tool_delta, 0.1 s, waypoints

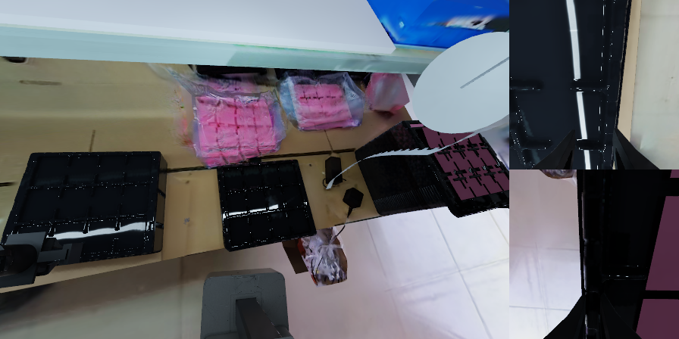R 953 440 114, -1 100 -2, -19 2 98, 12. L -401 598 -35, 0 100 1, 10 1 -99, 33. Base. Camera 739, 18 91 37, 98 -19 0

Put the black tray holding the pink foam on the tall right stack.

R489525504500500499522 L500501500499500500502 B500500500
